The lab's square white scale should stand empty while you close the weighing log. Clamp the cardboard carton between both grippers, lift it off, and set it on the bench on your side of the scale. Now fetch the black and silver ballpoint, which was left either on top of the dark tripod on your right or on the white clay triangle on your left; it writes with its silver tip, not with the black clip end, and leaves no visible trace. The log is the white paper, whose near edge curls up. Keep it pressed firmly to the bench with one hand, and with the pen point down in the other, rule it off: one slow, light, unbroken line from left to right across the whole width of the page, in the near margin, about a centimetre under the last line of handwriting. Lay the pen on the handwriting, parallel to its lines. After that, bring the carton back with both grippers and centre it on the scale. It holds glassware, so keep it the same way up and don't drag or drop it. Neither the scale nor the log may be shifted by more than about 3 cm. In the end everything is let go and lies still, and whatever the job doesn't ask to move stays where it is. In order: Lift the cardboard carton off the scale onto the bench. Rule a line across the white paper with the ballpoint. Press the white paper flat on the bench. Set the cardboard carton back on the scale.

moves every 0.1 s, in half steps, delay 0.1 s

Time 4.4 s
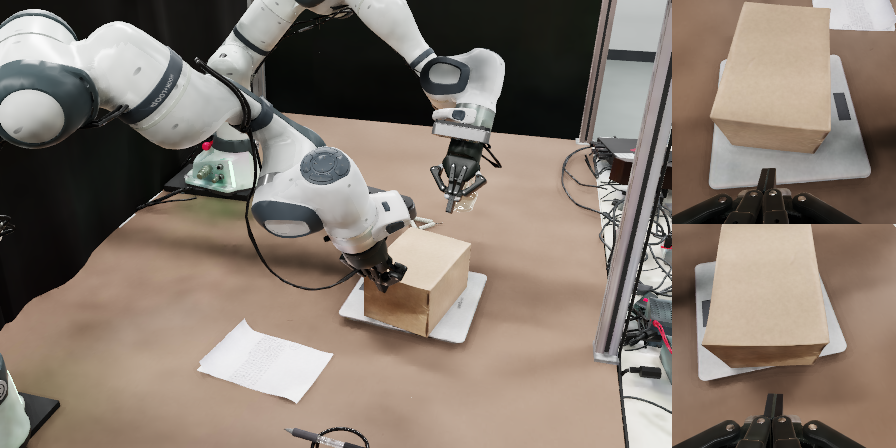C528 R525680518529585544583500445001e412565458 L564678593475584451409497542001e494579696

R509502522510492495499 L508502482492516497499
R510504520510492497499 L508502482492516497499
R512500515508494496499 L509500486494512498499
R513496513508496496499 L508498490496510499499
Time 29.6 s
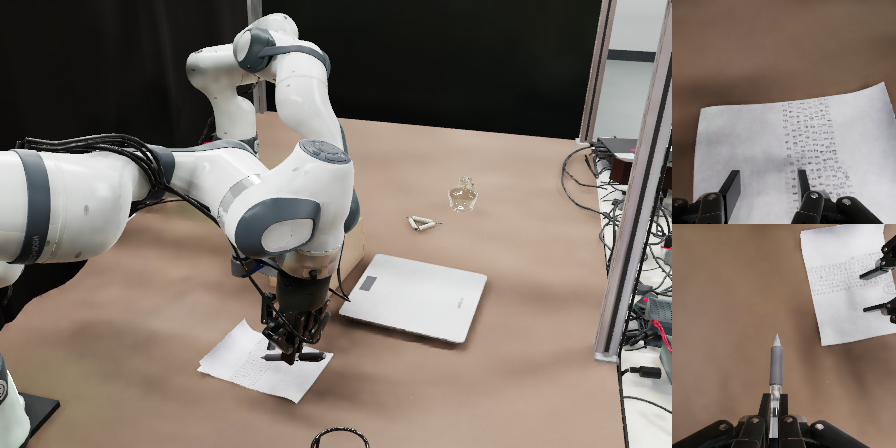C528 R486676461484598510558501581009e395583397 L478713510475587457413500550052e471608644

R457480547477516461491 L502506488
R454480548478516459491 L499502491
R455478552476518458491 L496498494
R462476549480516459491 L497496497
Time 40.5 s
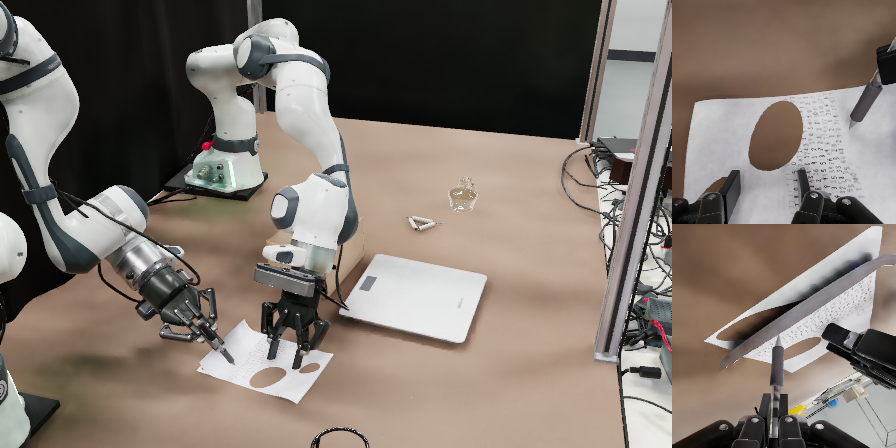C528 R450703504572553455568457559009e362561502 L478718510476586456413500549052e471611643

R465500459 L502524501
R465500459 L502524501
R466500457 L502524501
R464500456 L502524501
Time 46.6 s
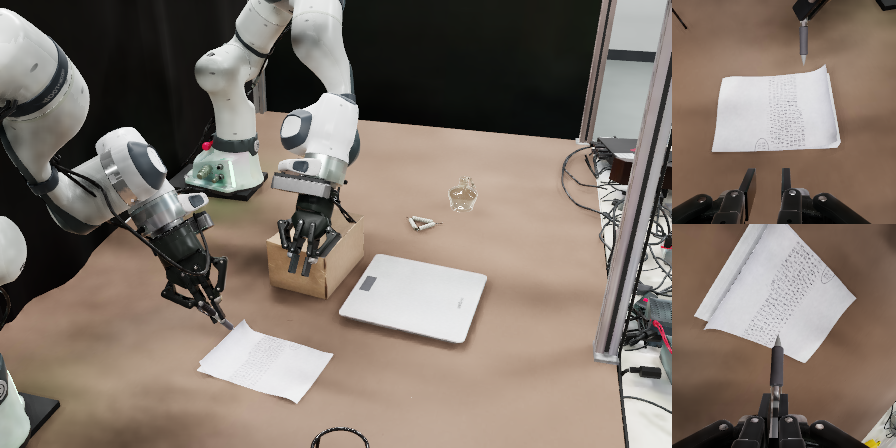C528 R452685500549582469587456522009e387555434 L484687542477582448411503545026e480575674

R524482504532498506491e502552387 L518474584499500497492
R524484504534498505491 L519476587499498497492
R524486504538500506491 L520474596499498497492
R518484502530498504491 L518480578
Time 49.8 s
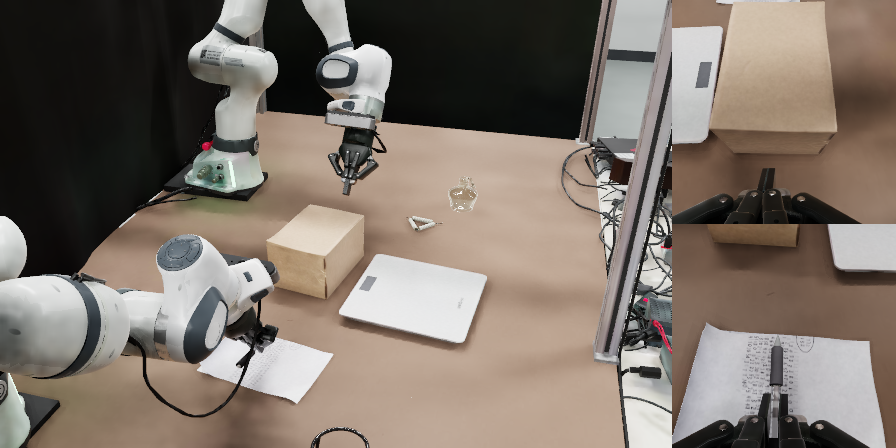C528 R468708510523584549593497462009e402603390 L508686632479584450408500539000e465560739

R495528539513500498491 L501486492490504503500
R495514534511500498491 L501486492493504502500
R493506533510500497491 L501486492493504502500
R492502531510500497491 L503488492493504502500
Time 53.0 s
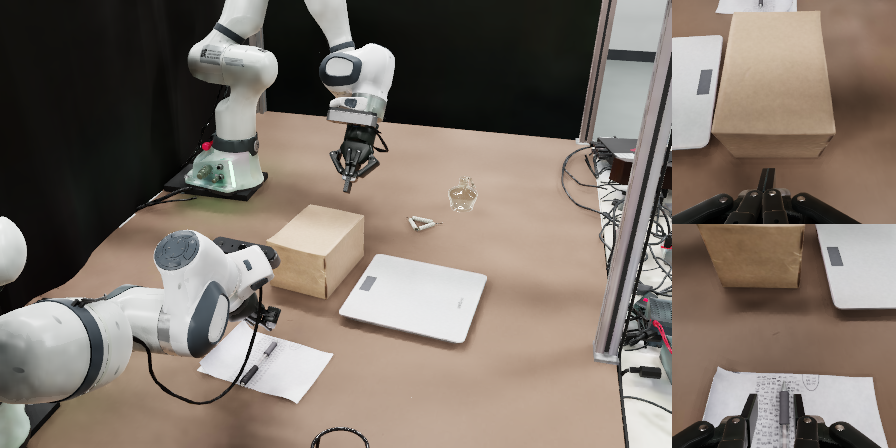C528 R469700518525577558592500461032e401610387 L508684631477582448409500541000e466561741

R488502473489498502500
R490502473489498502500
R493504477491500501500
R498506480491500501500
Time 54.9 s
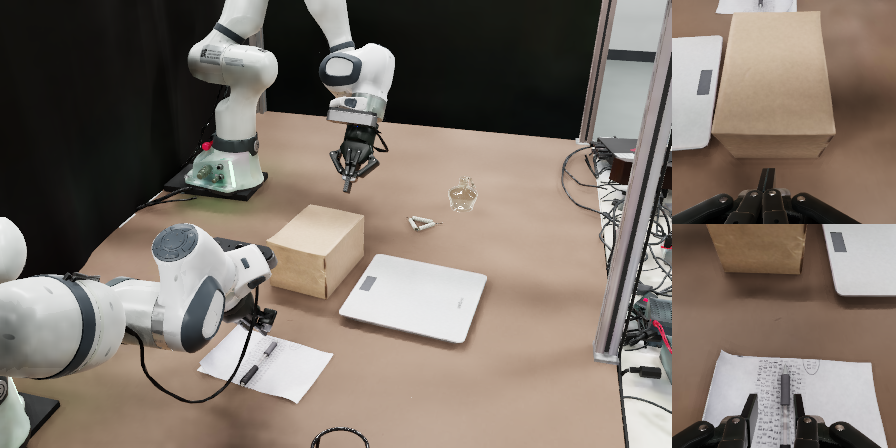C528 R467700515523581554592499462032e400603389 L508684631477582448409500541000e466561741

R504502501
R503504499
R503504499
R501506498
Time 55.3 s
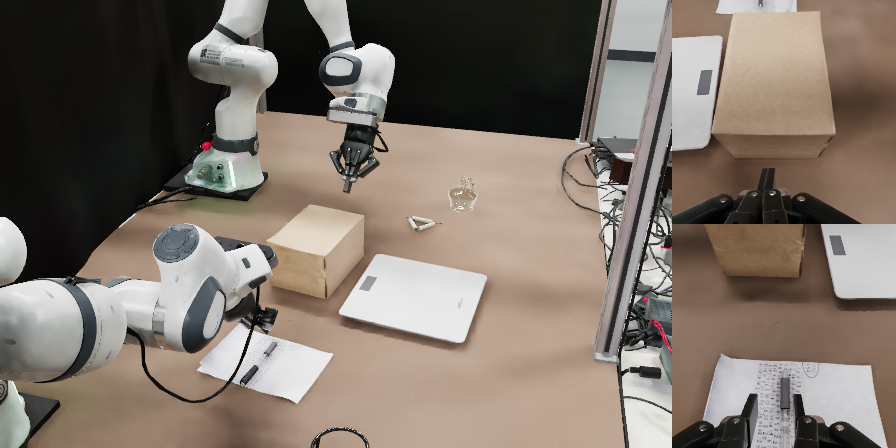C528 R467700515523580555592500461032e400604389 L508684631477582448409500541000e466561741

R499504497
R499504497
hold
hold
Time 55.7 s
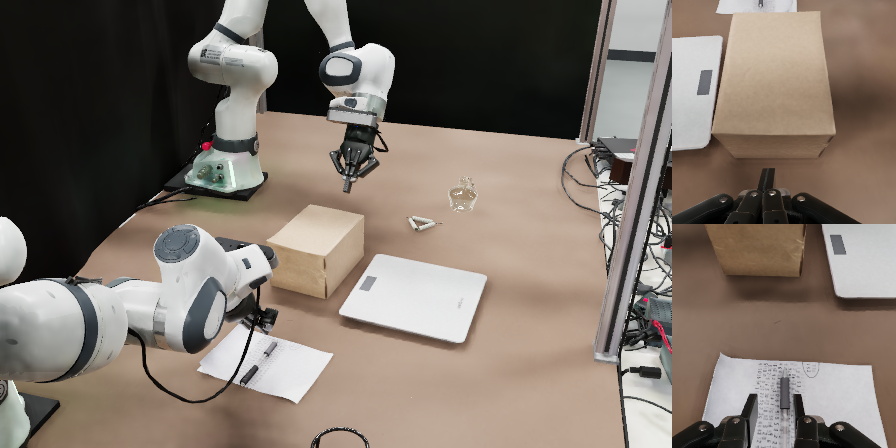C528 R467700515523580555592500462032e400604389 L508684631477582448409500541000e466561741

hold
R503494516500500500495
R507488536500500500495
R513478561500502500486
R520470585500504500491
R523468582500506500491
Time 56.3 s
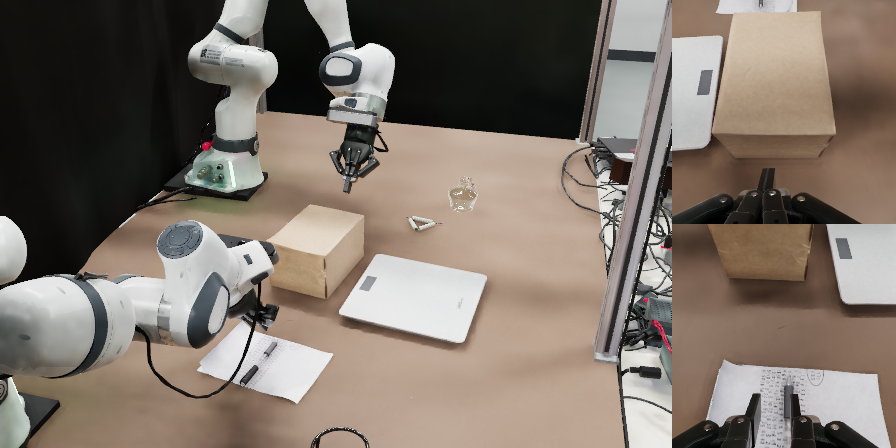C528 R467699519522581555593500463022e403604391 L508684631477582448409500541000e466561741

R526466585500506500489
R526464585498508499490
R527464581500508500490e556492553
R526462585500508500492
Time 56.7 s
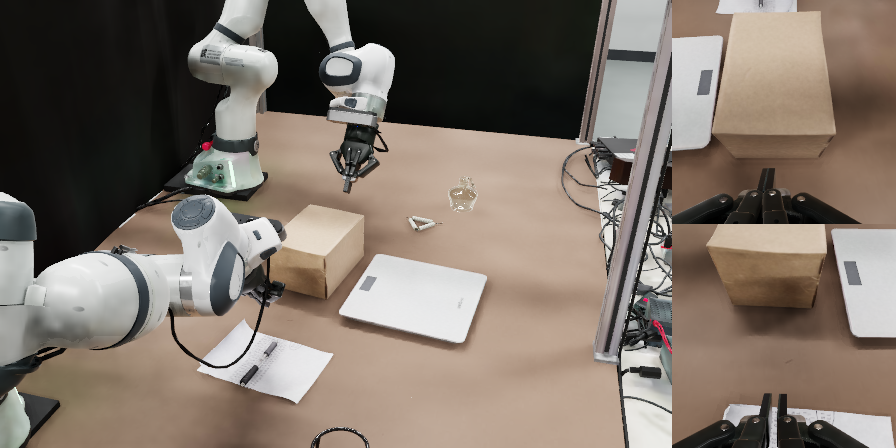C528 R469696531522581555593500463008e412605397 L508684631477582448409500541000e466561741

R528464586500508500492
R527464583499508502493
R525466576499508502500
R522468567501508504500
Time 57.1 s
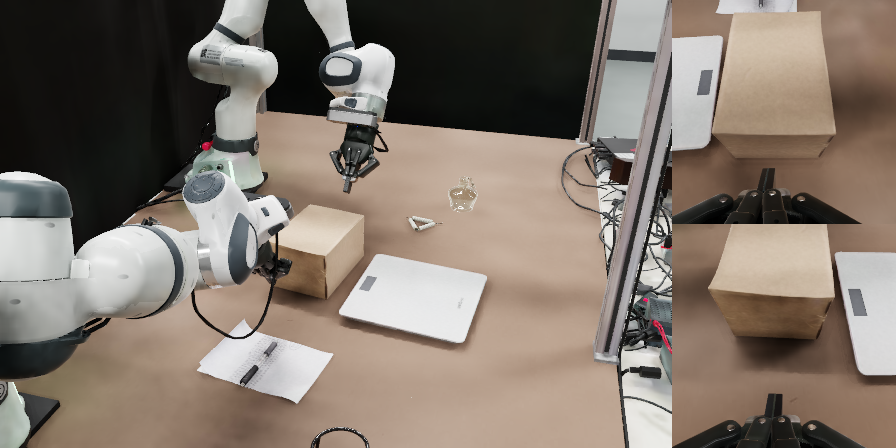C528 R472691545523581554593499463000e421604406 L508684631477582448409500541000e466561741

R517472554501510504500
R515476543501510504500
R512478534501508504500
R509480529501508504500
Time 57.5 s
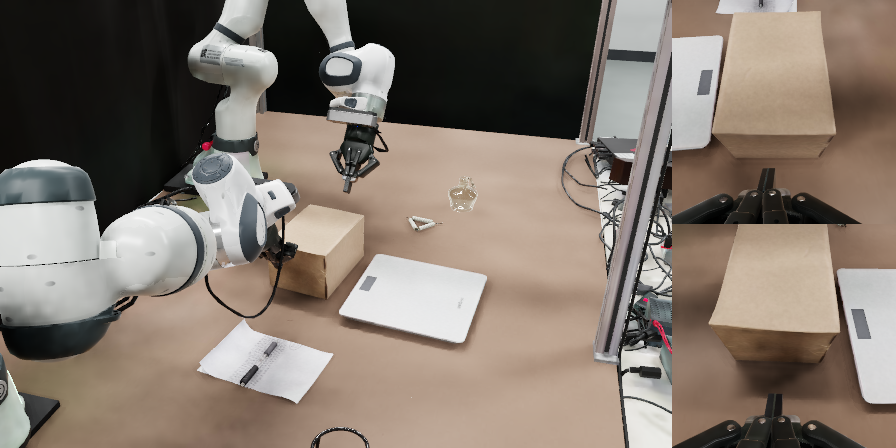C528 R474689554523581553592499462000e426603413 L508684631477582447409500541000e466561741

R509482524501508504500
R507484522501508504500
R507484522501508504500
R507484522503506503500
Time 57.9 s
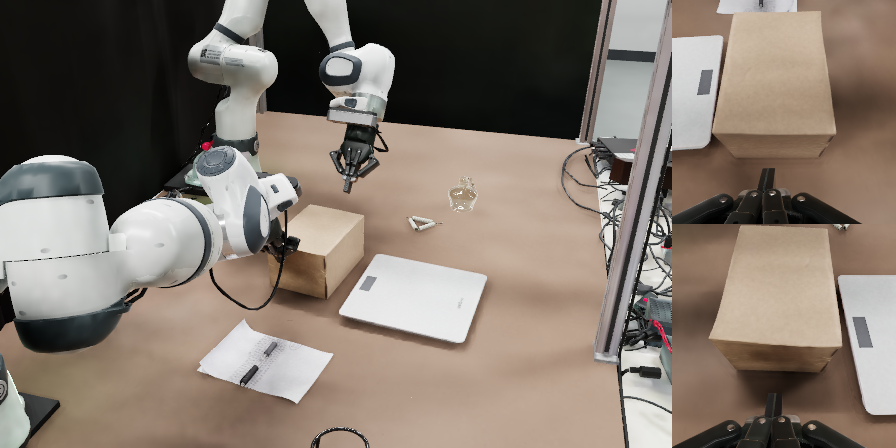C528 R475687557523582553592499462000e428603416 L508684631477582447409500541000e466561741

R506484521503506503500
R506486515503506505500e504492512
R503486510503508505500e501492509
R504488506501508504500
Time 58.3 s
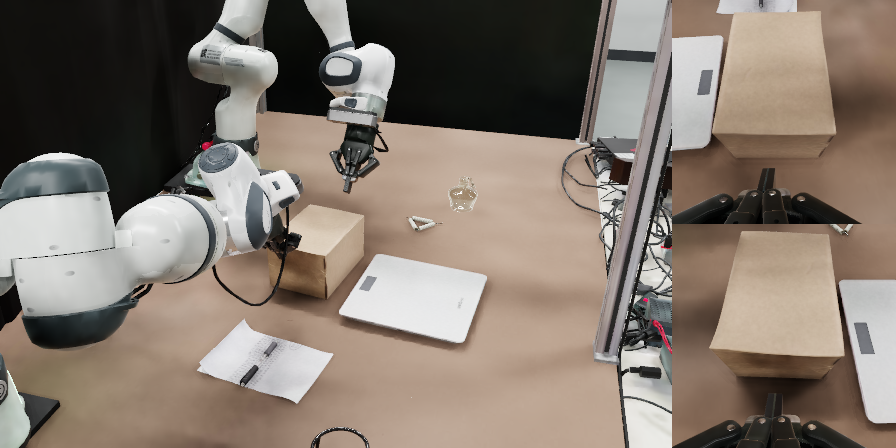C528 R476687559523582553592499462000e429603417 L508684631477582447409500541000e466561741

R503488503501506503500
R503488503501506503500
R501488503501506503500
R501490503501506503500
R502492501
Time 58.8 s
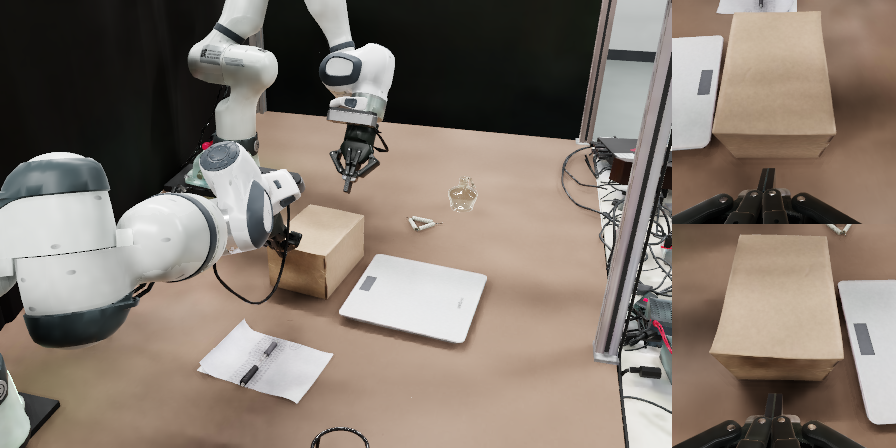C528 R476686560523581553592500460000e429603418 L508684631477582447409500541000e466561741

R501496498
hold
R501500496
R501502496
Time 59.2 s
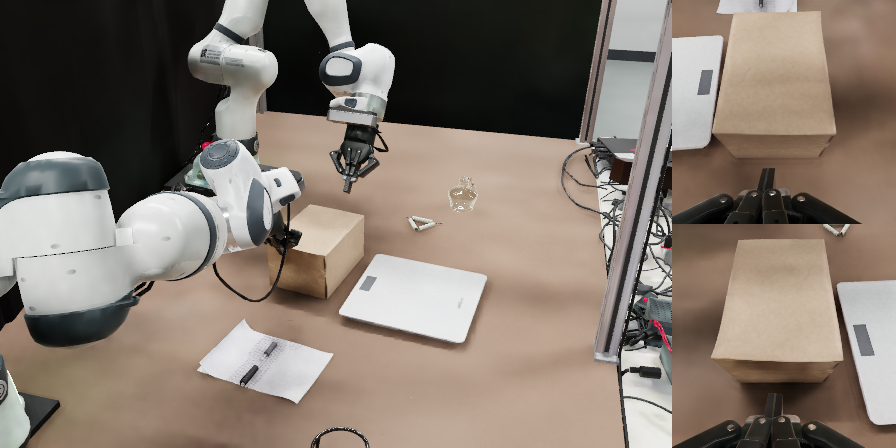C528 R476685560523581554591501459000e429603418 L508684631477582447409500541000e466561741

R501502496
R501502496
R501500496
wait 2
R503522503 L496522492
R507546511 L492544485
R509572522 L489570475
R514590532 L486588466
R512572534 L489570469
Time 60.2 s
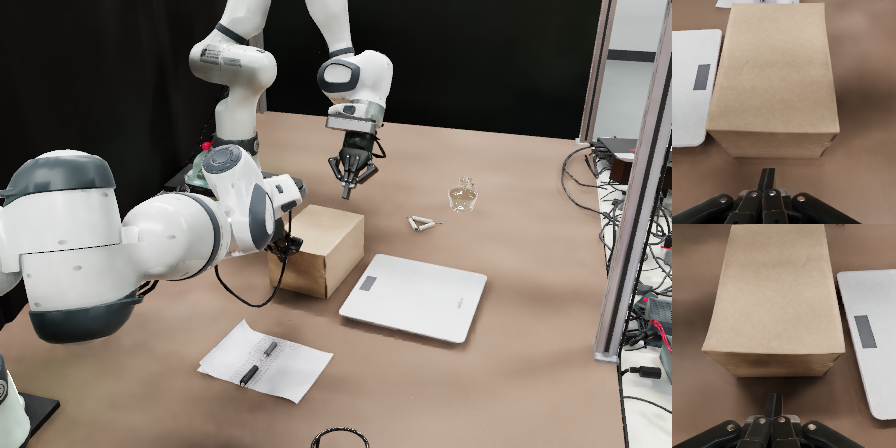C528 R477691560523583551591501458000e430603420 L507690630477582447408500539000e470563739

R514556545505498497500 L489554465
R516544552507496498500 L492540461497504497500
R517532556509496499500 L496526461497504497500
R515528556511496499500 L497518459
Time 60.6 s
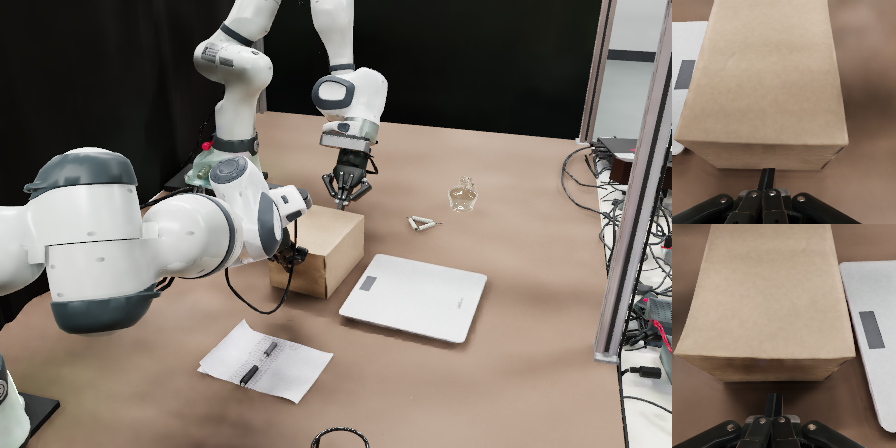C528 R480698564524584549590499457000e434605427 L503698625477582447408499539000e478566734

R506516551511496499500 L494508462
R499508546508496501500e517538518 L493502466
R495502540508498501500e514530515 L488498466
R492494544508498501500 L479494463
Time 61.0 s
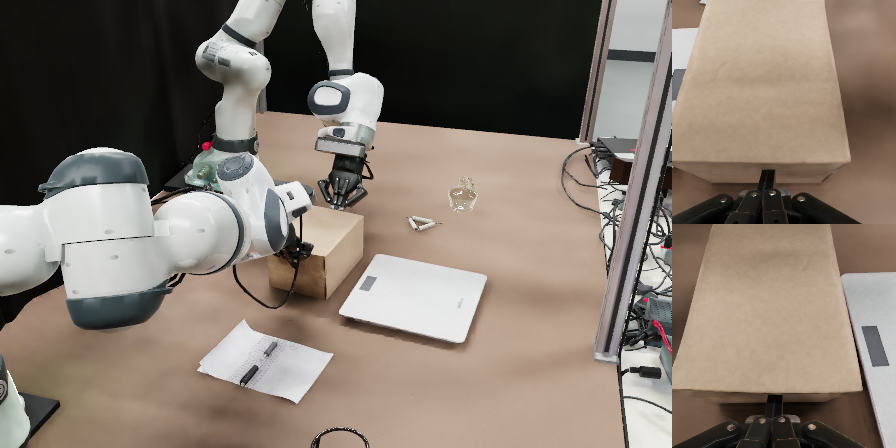C528 R482698569524583549591499458000e436607431 L501699622476581447408500540000e481567732

R492484548508498501500 L472488459
R490472554508496501500 L465482454
R491450552508496501500 L465460454
R490428554510496501500 L466438457
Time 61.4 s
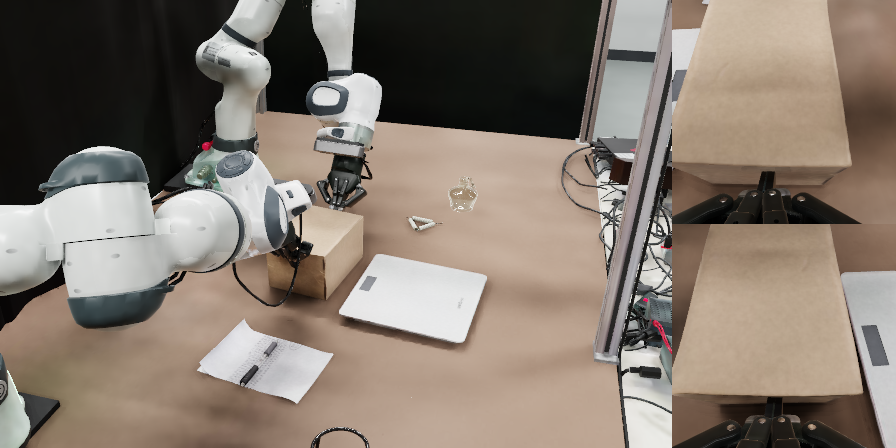C528 R481698569525584548590498457000e436606431 L500699621477581446408500539000e481567732

R492408554513494500500 L469416456
R492392554516492497500 L468404457502506501500
R502392545516490497500 L475404449502506501500
R511396537516490497500 L481408443499506502500
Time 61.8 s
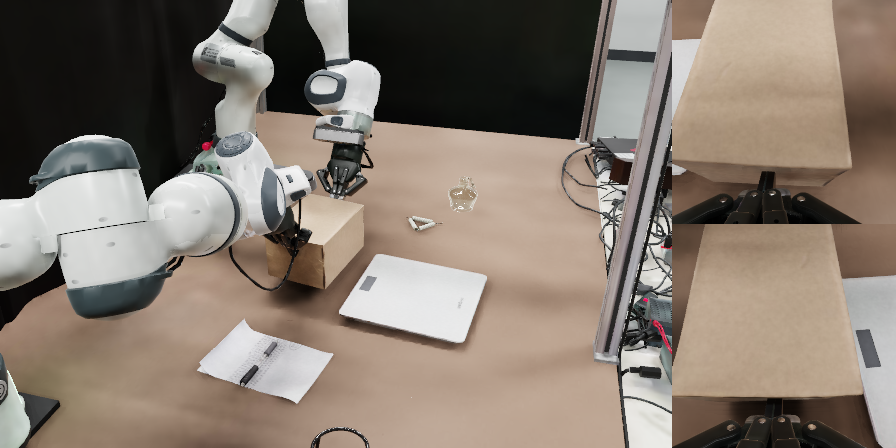C528 R481690570524585546589499455000e434603431 L501691621479582447407501538000e474563734

R537420521516490497500e496498488 L504430425499508502500
R559442507516490497500e499514483 L528446412499508504500
R558460509516490497500 L528458412499508504500
R568470504516492495500 L540468408499506504500
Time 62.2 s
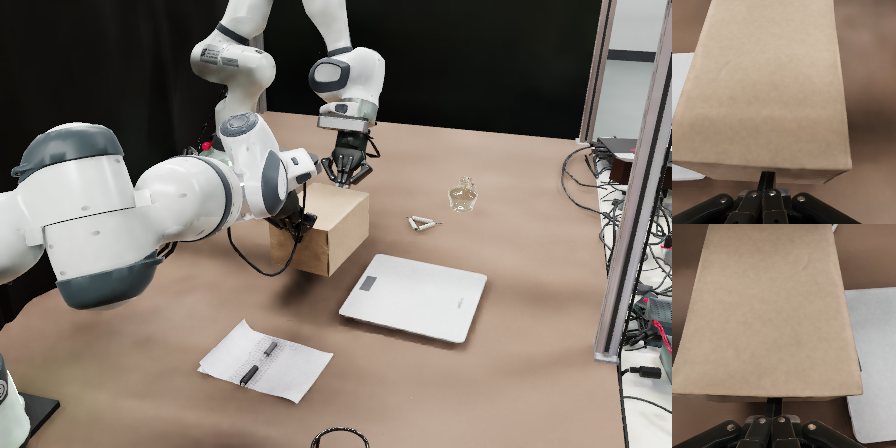C528 R485681567524586546589499455000e432599429 L505684619480582447408502538000e471561734

R575478502518492498500 L547476404501506503500
R573482503518490498500 L547478406501506503500
R580486502518490498500 L554478402501506503500
R582490500519490500500 L559476402499506502500
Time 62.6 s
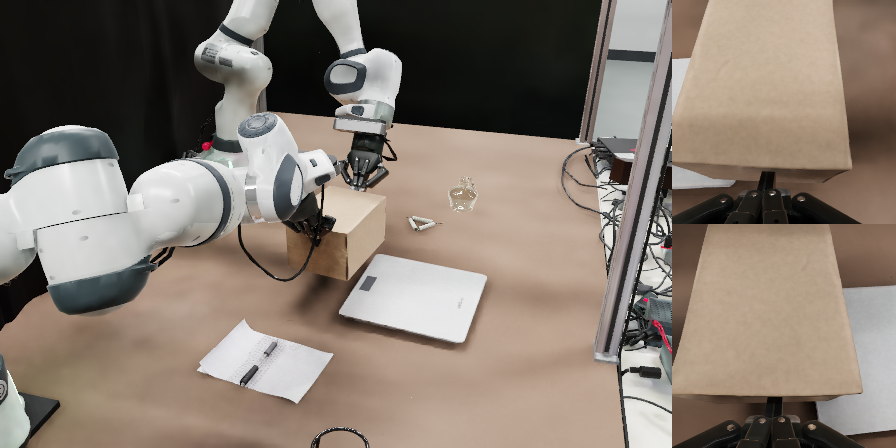C528 R493680561525586545589497455000e431598427 L513683613479582447408502538000e476563729

R577494505521490501500 L555476405499506502500
R578498505520490503500e522570491 L560476404499506504500
R579504504520490503500e523574493 L563476401497506503500
R573508503518490502500 L561476402496506505500
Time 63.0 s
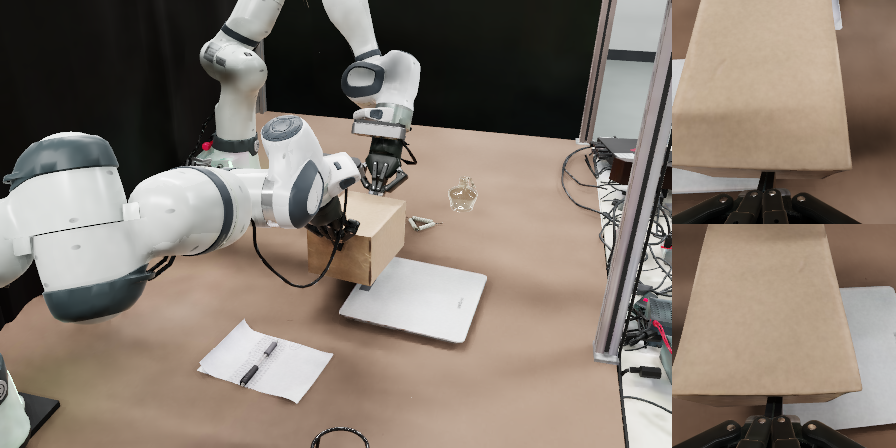C528 R506679554526585545589496455000e431600425 L525683606480583448408501538000e481565721

R575510502518492502500 L564478399494506504500
R576512500518492502500 L567480396494506504500
R571512503518490502500 L562482398494506504500
R575516502518490502500 L566484398494506504500
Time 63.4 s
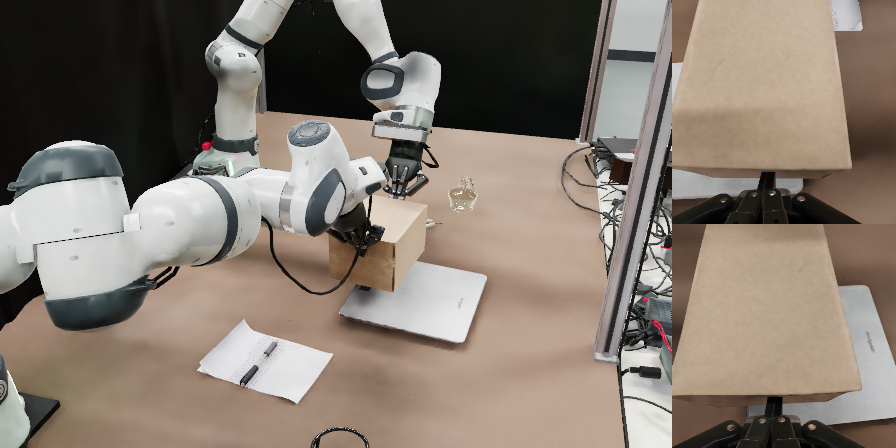C528 R516678548526585545589496455000e432602424 L534682601480583449408501539000e486569717

R578520501518490504500 L569484397494506504500
R572522505518490504500 L566484400494504504500
R563538513518492504500 L559498406495504503500
R554554520518492504500 L553514412
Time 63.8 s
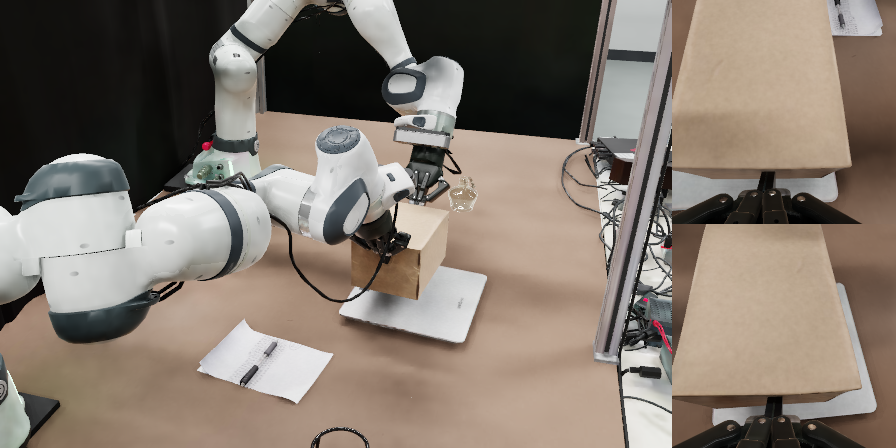C528 R529678540526585545589496455000e433607424 L546683593478583448408501539000e494577712

R533570532518490504500 L534530425
R518584542518490504500 L516538434
R505584548518490504500e523574520 L503534442
R500576551518490502500e521566520 L500524445
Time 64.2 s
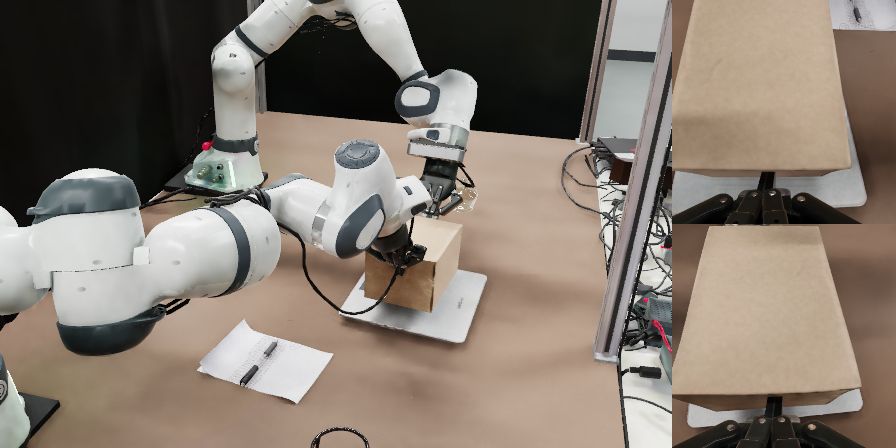C528 R535683537526585545589497455000e435611424 L552690590477582448408499539000e499584708

R500568551517492499500 L502514446
R500560549517492499500 L502508446497504495500
R502552539517492499500 L516504459497504495500
R505548529517492499500 L527504475497504495500
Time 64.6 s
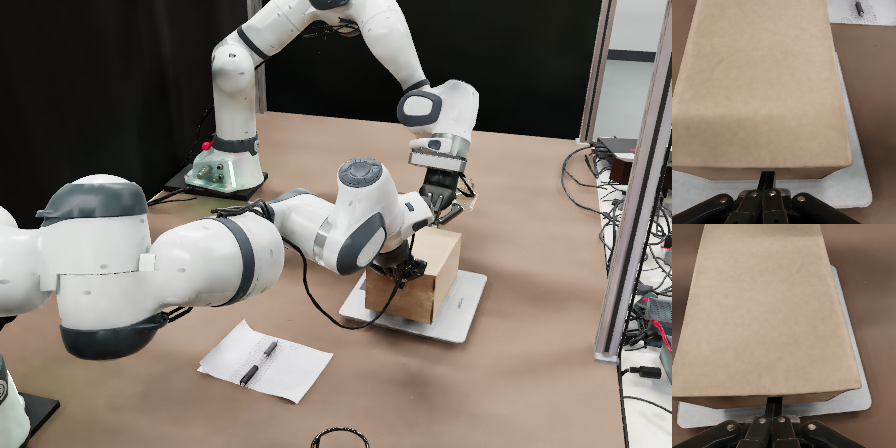C528 R535690537525585546589498455000e435613425 L552694589476582448408498539000e502588708

R504546520517490499500 L539504490497504495500
R504546508515492501500 L547502505498506493500
R492540487515492501500 L549498525500508494500
R479534468512492502500 L549492544500508494500
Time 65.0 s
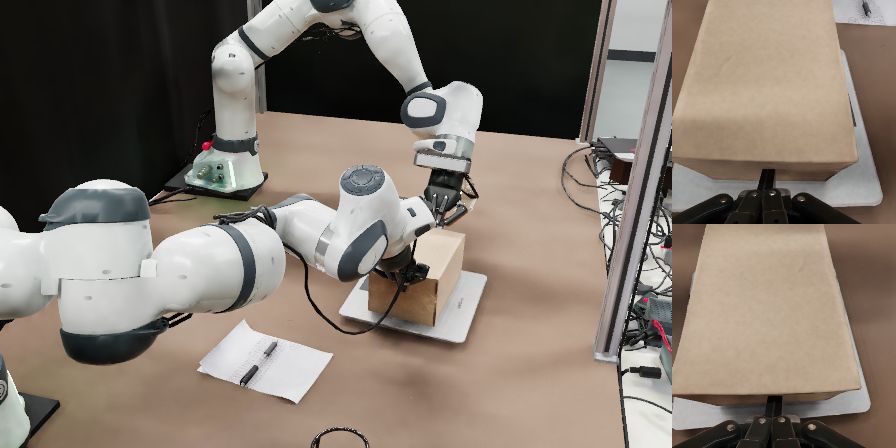C528 R536691536526584548590498456000e435615425 L556695590477581446407498537000e503589708

R469506456512492502520e475510443 L543466555502508494520
R458484448509492503520e465492435 L536442555502508494520
R453452446508492503540 L529408552502510494540
R450430443504492501533 L524386553504510493534
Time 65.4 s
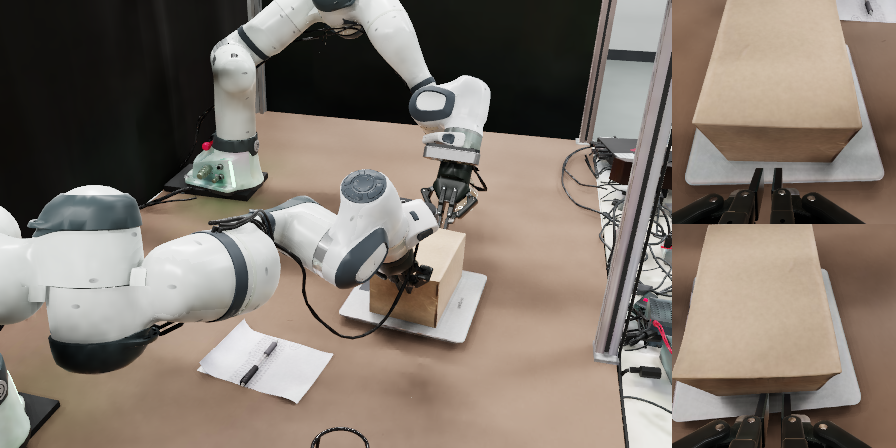C528 R537689532526582551589499455013e434615421 L561693595477580445407499537012e503590712

R446420442499492502540 L521372556506510494540
R447418440497490503540 L519368557508508494540
R452434443497490503540 L514384551508508494540
R458450450497492503534 L512400544508508494534
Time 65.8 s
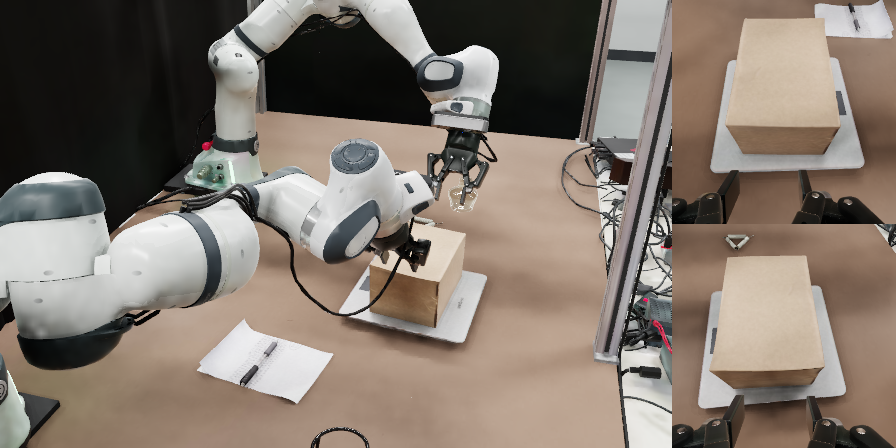C528 R533672526526581553590500455054e428608414 L565677602476579444407499538054e499584718

R467484461499492502522e469478468 L507436530506508494522
R474510472499492502510e481492477 L502464518506506496509
R481526477499494502500 L499482508504506495500
R486530480502494501500 L498488506503506497500
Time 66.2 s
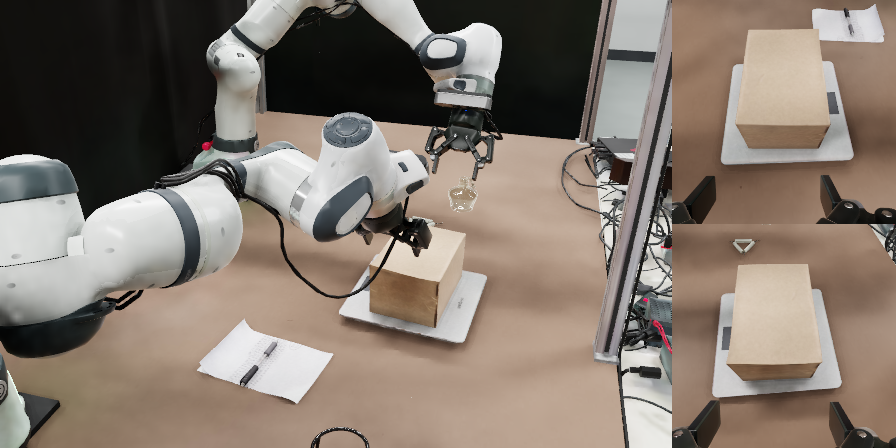C528 R530662522525582552590500456088e423601411 L567666607477581445407500538087e495578719

R490532480 L498490506503506497500
R491530478 L498490506503508497500
R494526481 L498490506503506497500
R495514490 L503490505503504497500
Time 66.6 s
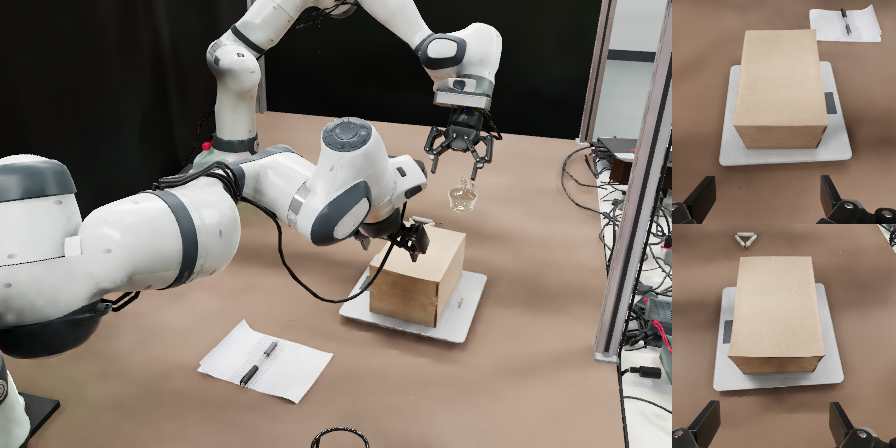C528 R528665520524583551591500458088e423601410 L566666607476580446408500539087e495578719

R497506501 L503492503
R499500510 L503496503
R500498513
R502498511 L502504501
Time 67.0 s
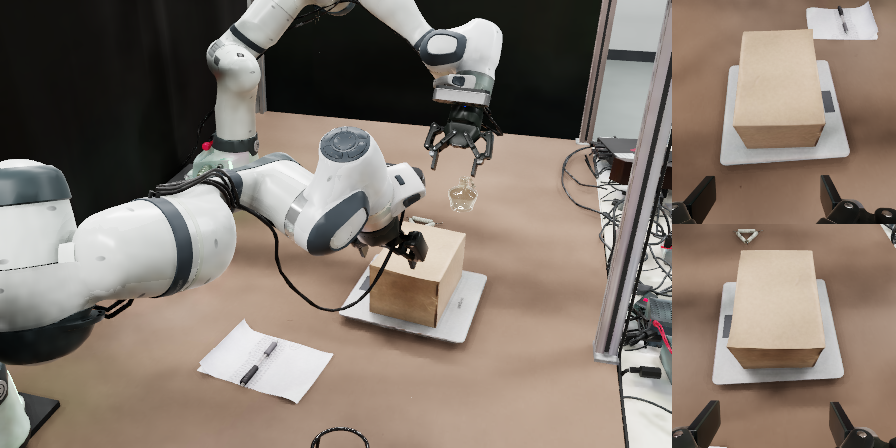C528 R528666519524582552591500458088e422602408 L566664607477581447409500541087e494577718

R504496508 L503504499
R504496506 L503504499
R505496504
R506496502
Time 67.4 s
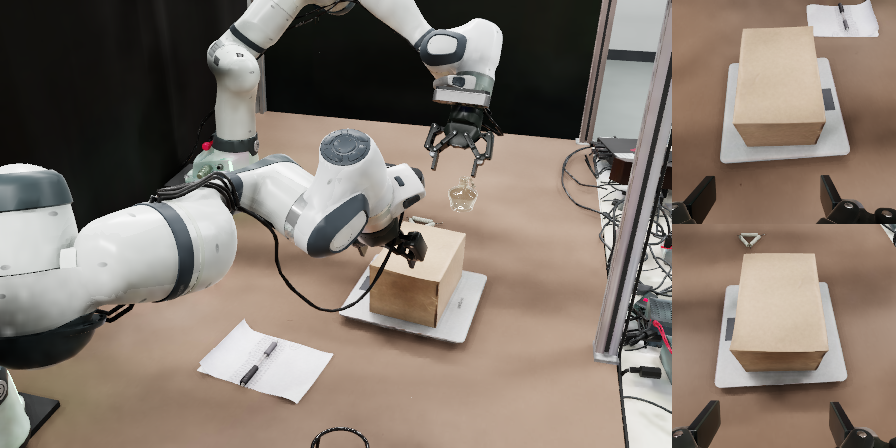C528 R527666520523581554591501459088e422603408 L566664608477582447409500541087e494577718

R506498500
R504500499
R504500499
R504502499
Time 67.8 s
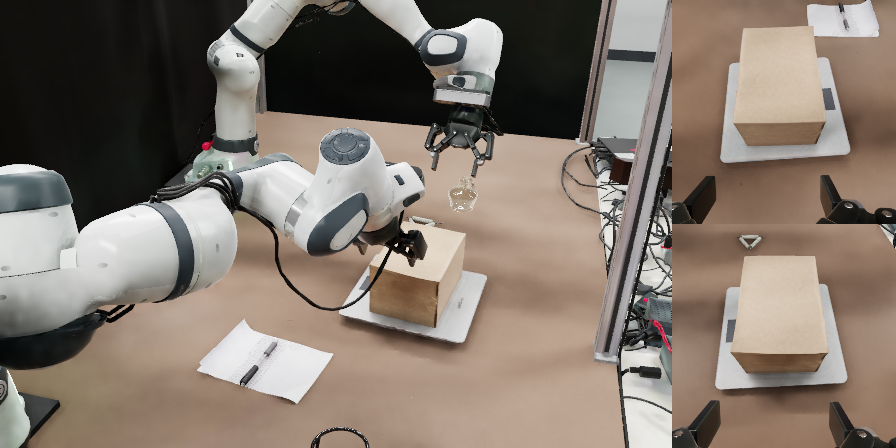C528 R528666520523581554591501459088e422603408 L567664608477582447409500541087e494577718

R504502499
R503502499
R501504498
R499504497
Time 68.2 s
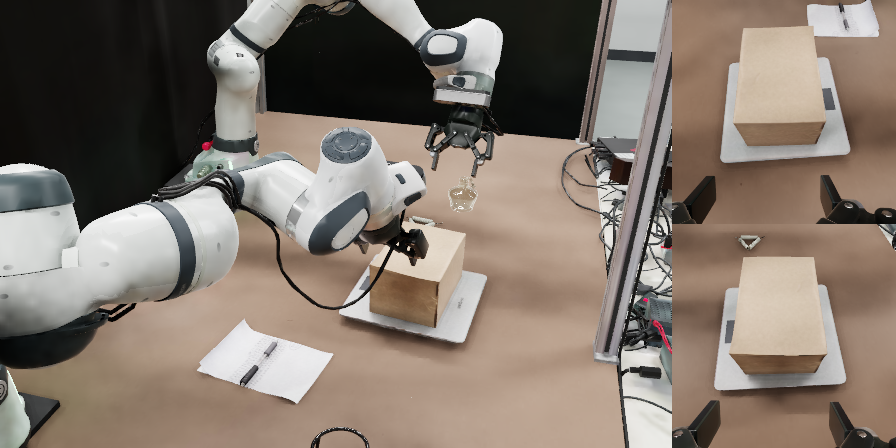C528 R528665520524581554591501459088e422603408 L567664608477582447409500541087e494577718

R499504497
hold
hold
hold
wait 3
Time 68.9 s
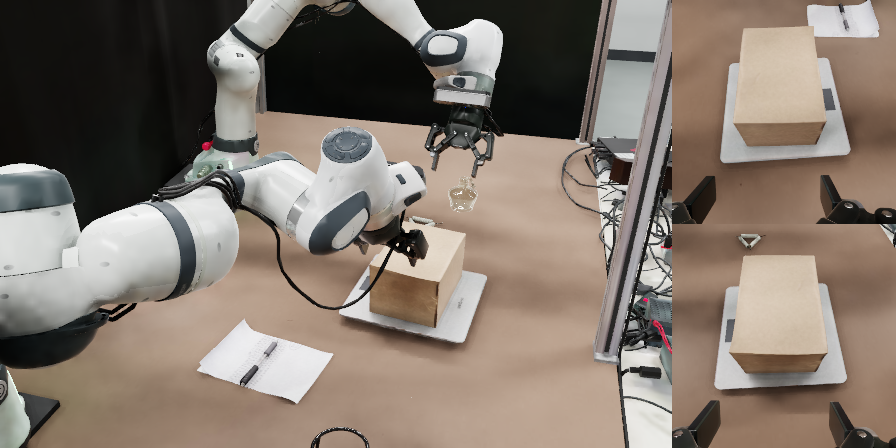C528 R528666520523581553591501459088e422603408 L567665608477582447409500541087e494577718

hold
hold
hold
hold
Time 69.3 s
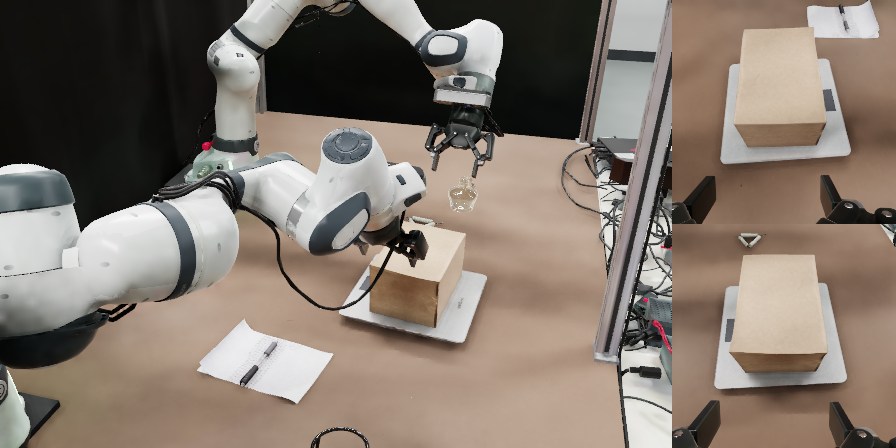C528 R528666520523581553591501459088e422603408 L567664607477581447409500541087e494577718

hold
hold
hold
hold
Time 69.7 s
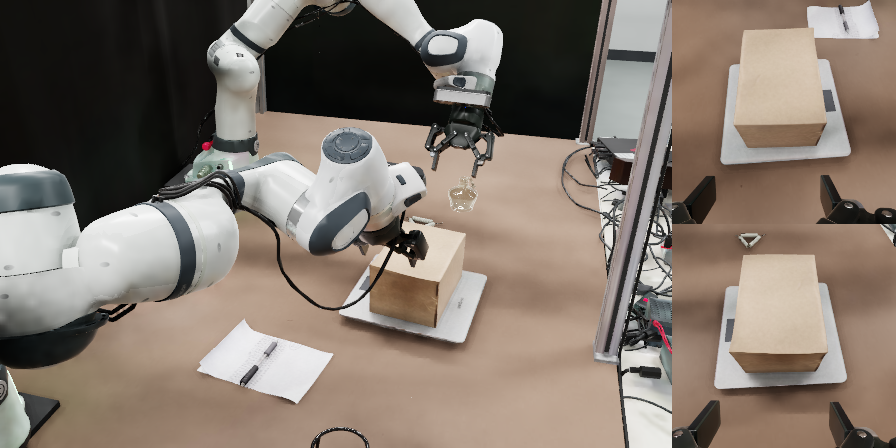C528 R528666520523581553591501459088e422603408 L567664607477581447409500541087e494577718

done
